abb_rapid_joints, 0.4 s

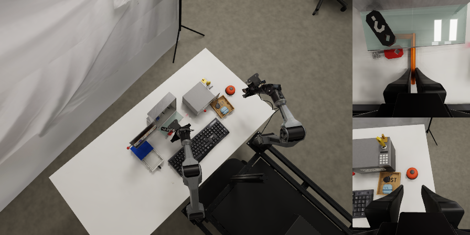R joints -44 78 -55 20 47 -38, 296 -436 200, 52 -5 -86, -11 -99 -1, 39. L joints -37 131 -95 8 50 -39, 405 39 17, 19 -2 -98, -1 -100 2, 9. Camera 189 252 1434, 21 -19 -96, -68 -73 -1
T_ROB_R: MoveAbsJ [-44.3,77.9,-55.4,19.8,47.2,-38.5], vmax, fine, tool0;
T_ROB_R: g_MoveTo 39.1;
T_ROB_L: MoveAbsJ [-36.5,130.6,-95.5,7.6,49.6,-39.5], vmax, fine, tool0;
T_ROB_L: g_MoveTo 9.4;

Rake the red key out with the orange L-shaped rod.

T_ROB_R: g_MoveTo 40.1;
T_ROB_L: MoveAbsJ [-36.1,131.0,-95.9,8.3,51.0,-42.3], vmax, fine, tool0;
T_ROB_L: g_MoveTo 0.0;
